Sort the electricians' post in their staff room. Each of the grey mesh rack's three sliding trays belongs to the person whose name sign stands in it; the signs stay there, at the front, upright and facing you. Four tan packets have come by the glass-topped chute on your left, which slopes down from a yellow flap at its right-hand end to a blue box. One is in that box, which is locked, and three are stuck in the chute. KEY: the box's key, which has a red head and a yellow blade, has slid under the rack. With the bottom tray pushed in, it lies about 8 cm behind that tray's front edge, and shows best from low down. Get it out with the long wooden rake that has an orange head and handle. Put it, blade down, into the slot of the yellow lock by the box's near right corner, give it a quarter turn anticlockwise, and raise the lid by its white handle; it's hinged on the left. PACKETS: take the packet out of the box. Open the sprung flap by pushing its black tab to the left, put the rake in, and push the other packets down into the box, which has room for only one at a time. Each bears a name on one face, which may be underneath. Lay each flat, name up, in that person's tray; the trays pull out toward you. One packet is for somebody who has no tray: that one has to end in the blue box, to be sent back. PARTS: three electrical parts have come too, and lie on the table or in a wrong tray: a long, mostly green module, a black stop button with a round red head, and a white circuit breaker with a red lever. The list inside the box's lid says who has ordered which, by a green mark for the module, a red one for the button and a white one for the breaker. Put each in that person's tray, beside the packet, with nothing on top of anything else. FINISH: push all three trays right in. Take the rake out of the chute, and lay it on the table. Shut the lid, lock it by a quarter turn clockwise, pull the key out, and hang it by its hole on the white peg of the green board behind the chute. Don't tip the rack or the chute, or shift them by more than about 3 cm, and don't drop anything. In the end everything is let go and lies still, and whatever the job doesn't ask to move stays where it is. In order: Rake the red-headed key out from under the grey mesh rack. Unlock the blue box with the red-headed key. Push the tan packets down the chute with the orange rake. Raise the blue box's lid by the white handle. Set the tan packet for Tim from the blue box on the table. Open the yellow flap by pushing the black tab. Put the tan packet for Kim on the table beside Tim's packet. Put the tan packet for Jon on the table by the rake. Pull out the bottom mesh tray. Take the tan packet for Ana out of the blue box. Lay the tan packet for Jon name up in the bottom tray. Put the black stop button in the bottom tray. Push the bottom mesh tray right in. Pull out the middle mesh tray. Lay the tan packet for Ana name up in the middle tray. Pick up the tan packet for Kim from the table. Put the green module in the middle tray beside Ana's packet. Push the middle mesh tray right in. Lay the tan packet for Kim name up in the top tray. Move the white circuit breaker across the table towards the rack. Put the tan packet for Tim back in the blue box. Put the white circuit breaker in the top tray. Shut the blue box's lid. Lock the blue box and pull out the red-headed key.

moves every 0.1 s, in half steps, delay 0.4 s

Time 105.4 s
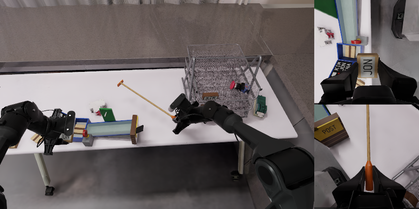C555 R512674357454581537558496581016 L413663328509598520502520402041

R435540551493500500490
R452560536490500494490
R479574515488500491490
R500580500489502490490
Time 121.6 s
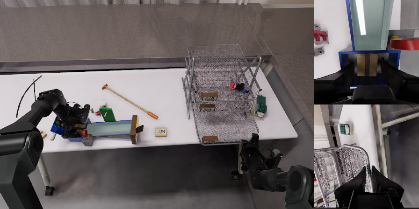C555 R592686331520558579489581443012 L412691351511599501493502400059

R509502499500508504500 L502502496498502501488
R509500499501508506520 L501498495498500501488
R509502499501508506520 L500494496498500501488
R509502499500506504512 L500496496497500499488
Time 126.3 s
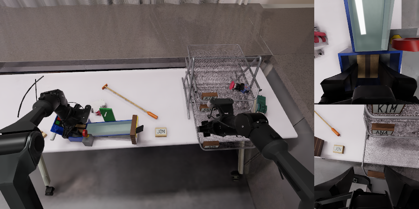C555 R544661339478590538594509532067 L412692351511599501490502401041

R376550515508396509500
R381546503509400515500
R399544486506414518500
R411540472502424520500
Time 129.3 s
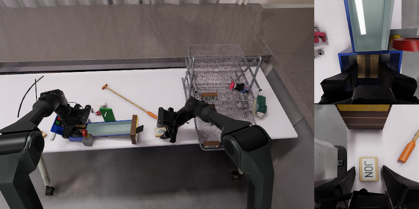C555 R502694348447585499499501600060 L412692351511599501490502401042

R500510500501498497494
R500506500502500499494
R500504500500500500488
R500502500500500500488
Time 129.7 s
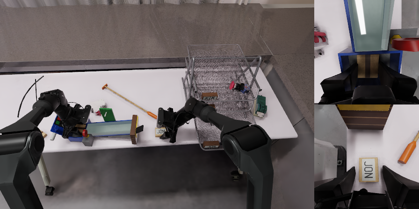C555 R502695348447585499498501600060 L412692351511599501490502401042

R500500500500500500488
R500498500500500500488
R500498500500500500488
R500498500500500500494
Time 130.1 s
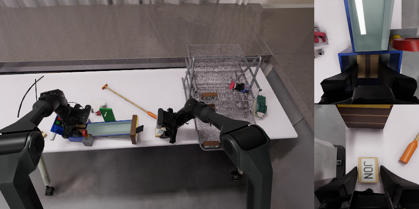C555 R502696348447585499498500600045 L412692351511599501490502401042

R500498500500500500494
R500498500500500500494
R500498500500500500504
hold
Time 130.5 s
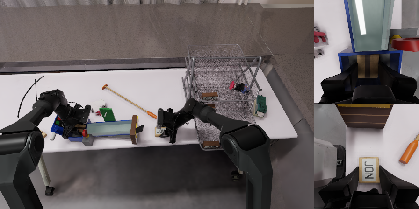C555 R502696348447585499498500600041 L412692351511599501490502401042

hold
R507478489496502498500
R513456476491504496500
R556432469486530488500
R595416469486556480500
R627418466486580476500
R644426468490592476500
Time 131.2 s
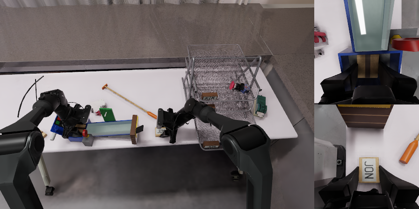C555 R502694347448586498499502600041 L412692351511599501490502401042

R648438463495598480500
R649446460500600481500
R646454455506604487500
R646458452512606488500
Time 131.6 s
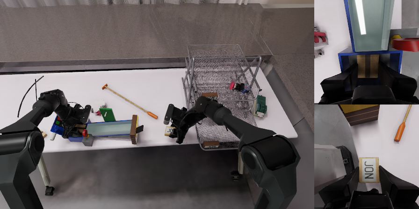C555 R519679340459591506534509594041 L412692351511599501490502401042

R643464459520608495500
R638466469527606498500
R605494528532586502500
R576518585534566503500
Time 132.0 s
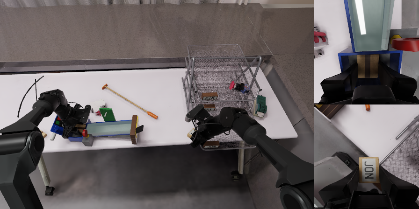C555 R541669329476594524579505561041 L412692351511599501490502401042

R544540616528540500500
R525552620522520498500
R513554600516508495500
R510546587516502495500
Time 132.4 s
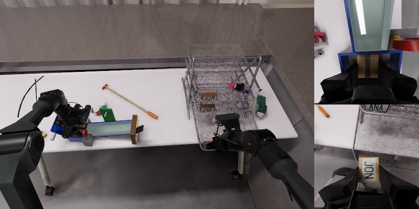C555 R558666327492590543599502513041 L412692351511599501490502401042

R507538575513498495500
R507536566513496495500
R508532556513496495500
R508530549513496495500
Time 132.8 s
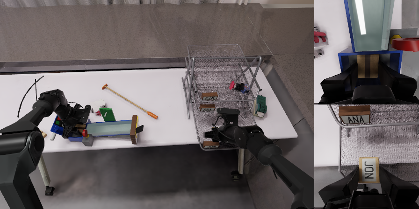C555 R560675339497588547600503502042 L412692351511599501490502401042

R506526541511496496500
R506526534511496496500
R506516529511494496500
R506508529511494496500
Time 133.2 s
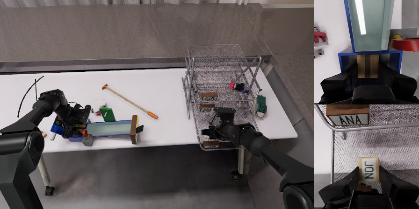C555 R560681344497588548600503501042 L412692351511599501490502401042

R506502526510494494500
R506502526510494494500
R506502526511496496516
R505502527510496497516
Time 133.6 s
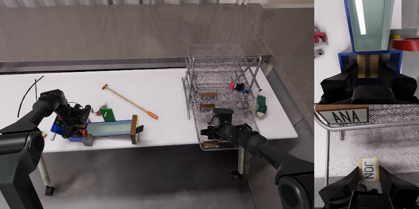C555 R560684345497588548600503501042 L412692351511599501490502401042

R504500523510496497511
R503498517506498499500
R500496512
R500496507
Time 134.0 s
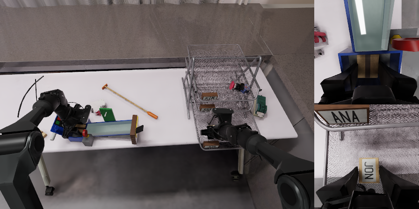C555 R561685346498587550600502502056 L412692351511599501490502401042

R500496504
R499496503
hold
hold
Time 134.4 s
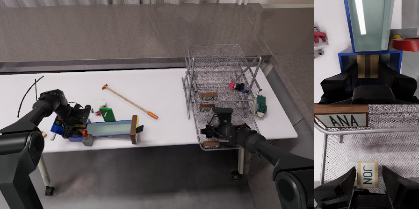C555 R561685348498586551600501503057 L412692351511599501490502401042

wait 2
R500470496502500499500
R500440493504500500500
R499404487
R498382480506498499500
R502368496505490492500
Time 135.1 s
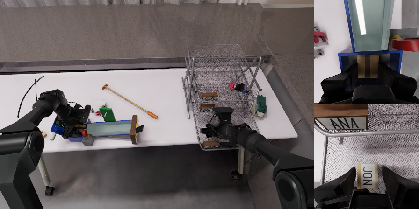C555 R561684348498585552600501503057 L412692351511599501490502401042

R508362516504480484500
R516374542501468474500
R525390557498460466500
R530410559494454462500
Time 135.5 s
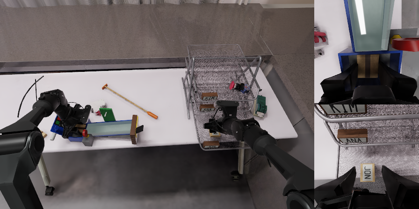C555 R561667348498583555600500503057 L412692351511599501490502401042

R531428556488452461500
R536442553486446457500
R541452553484440454500
R549480555484430449500
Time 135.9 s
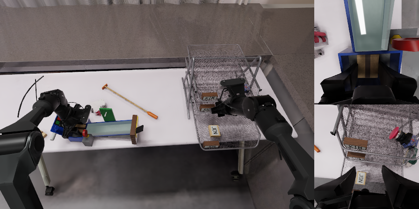C555 R565645358500582558596484523057 L412692351511599501490502401042

R552504555483424447500
R552524548486428453500
R545530541485434460500
R537530527488446468500
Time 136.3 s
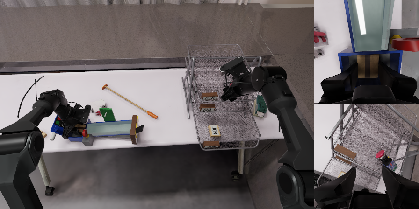C555 R572637369504585553577464553057 L412692351511599501490502401042

R529528518487454475500
R514514503492470486500
R503500493494484494500
R496488489498494501500
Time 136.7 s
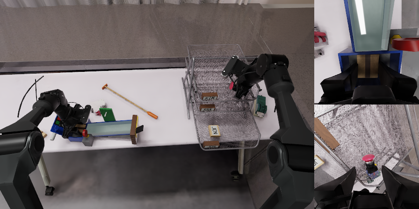C555 R582644378506588547541455579057 L412692351511599501490502401042

R493482488
R493484488
R495484487
R496484489
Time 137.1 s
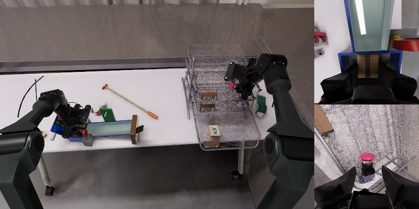C555 R584648380506589545528456585057 L412692351511599501490502401042

R497484490
R497486495
R498492497
hold
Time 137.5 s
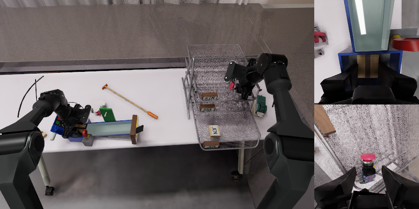C555 R584648379504590544529457586057 L412692351511599501490502401042

hold
hold
hold
R501516506499496498491
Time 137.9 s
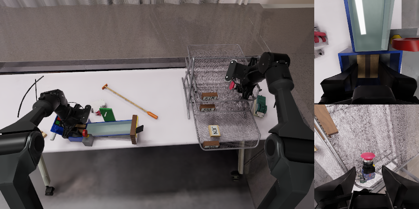C555 R583645378504589545528456585057 L412692351511599501490502401042

R504530514499494498491
R504536519500494500489
R503540521500496500493
R503542521
R502538520
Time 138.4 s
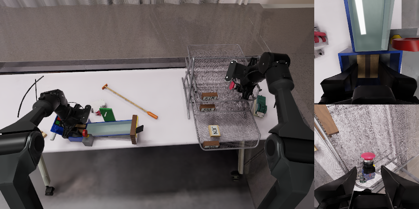C555 R583646378504589544527456586049 L412692351511599501490502401042

R502536520
R502534520
R500528516
R500520512
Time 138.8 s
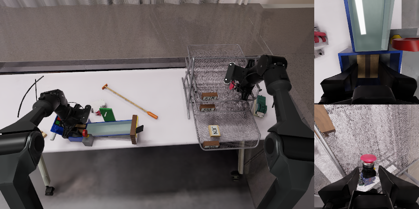C555 R584650381503589545525456586043 L412692351511599501490502401042

R500514507
R500512507
R500510507
R499510505
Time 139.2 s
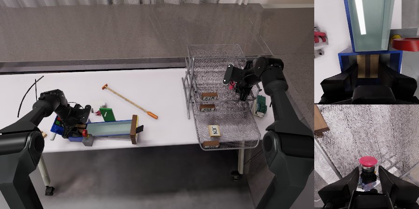C555 R584653382503590544525456586043 L412692351511599501490502401042

R499508505500500500491
R498504504500500500491
R498502501500500500482
R498502501500500500482
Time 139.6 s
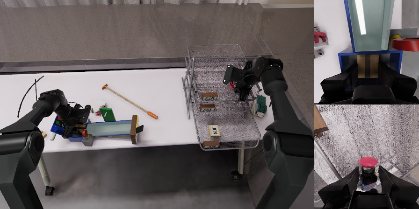C555 R584654383503590544525456586043 L412692351511599501490502401042

R498500501502500499482
R498500501500500500483
R497500499500500500491
R499500498500500500491
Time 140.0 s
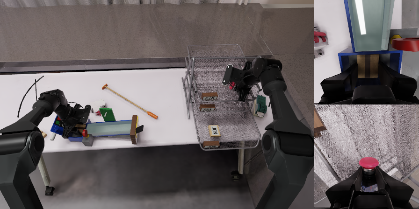C555 R584655383503590544525456586027 L412692351511599501490502401042

R499500498500500500491
hold
hold
hold
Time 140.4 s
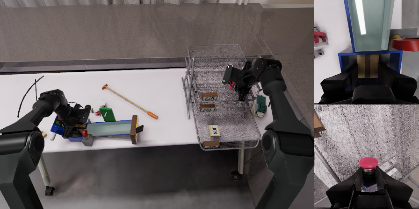C555 R584655383503589545525456586027 L412692351511599501490502401042

R499502475494500501490
R497504453488500503490
R479488415486508504490
R464470389488514507490
R452470365491528508490
R448472359492538507490
R465518367489558504490
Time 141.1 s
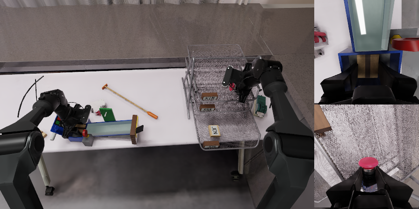C555 R583655378503591542526459587027 L412692351511599501490502401042

R485564381482572501490
R507604398479582496490
R519620412480584491490
R531606430491582485490
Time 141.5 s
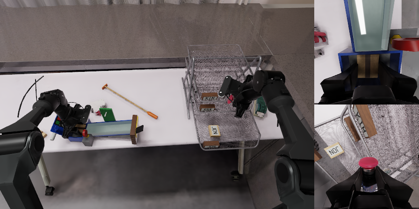C555 R573651354505593536543465583027 L412692351511599501490502401042

R538590442499580479490
R562546486513576478490
R582512521521572476490
R579512539517552478490
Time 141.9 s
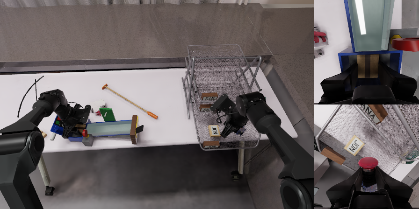C555 R573668337520596520576472559027 L412692351511599501490502401042

R570524540509536480490
R553538531501518486490
R541542527496510489490
R534540517494504490490
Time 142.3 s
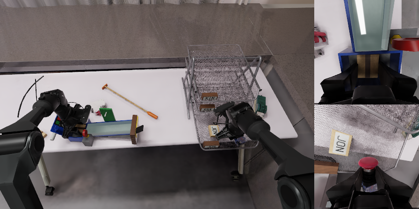C555 R581672337535592519589461522027 L412692351511599501490502401042

R530538512494502490490
R529534506493500488490
R528534500491502489490
R525526495491502489490
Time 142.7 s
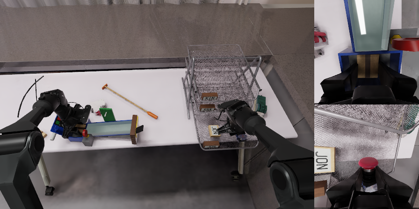C555 R584678342538591519590460514027 L412692351511599501490502401042

R526516494491502489490
R525510492491500489490
R525508492491500489490
R525510492491500489516
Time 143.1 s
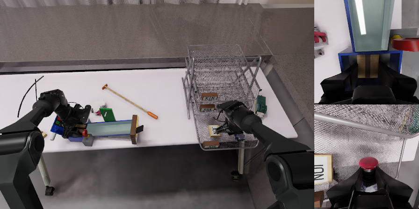C555 R585682344538591520590459514027 L412692351511599501490502401042

R525510492491500489516
R521506492492502491511
R515504494494502494500
R509502495
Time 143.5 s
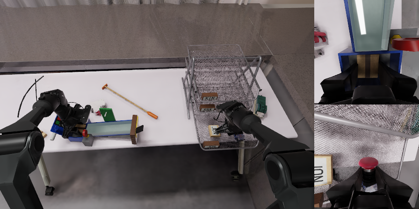C555 R585682344538590520590459514031 L412692351511599501490502401042

R504502495
R502502496
hold
hold
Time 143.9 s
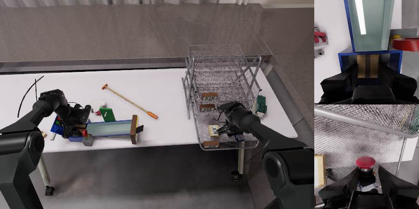C555 R587683344541589518589456515042 L412692351511599501490502401042

hold
R490478499503500501500
R480454502
R473426493
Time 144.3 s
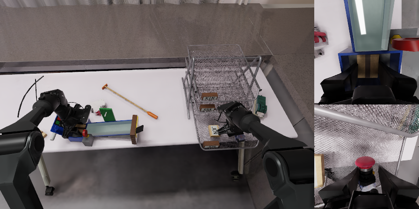C555 R588683344542589517588456515042 L412692351511599501490502401042

R468402486505498501500
R468416454507496508500
R470440427506494515500
R471490401510494524500
R470530387514492531500
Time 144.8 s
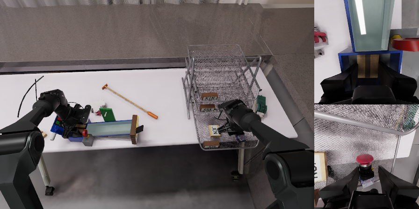C555 R586675342543589516588455513042 L412692351511599501490502401042

R467552401524494537500
R462556425534496538500
R463556461540500536500
R464556491544502534500
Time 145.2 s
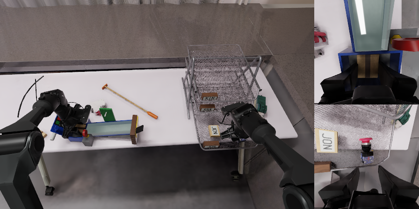C555 R583670326534592518592463513042 L412692351511599501490502401042

R470552513545504529500
R475546524546506526500
R482536529545510524500
R485526530545512524500
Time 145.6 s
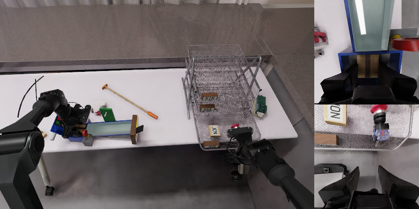C555 R579680313518593533597479506042 L412692351511599501490502401042

R487516529542512524500
R488508526538512521500
R490496529536512518500
R493486535534510514500
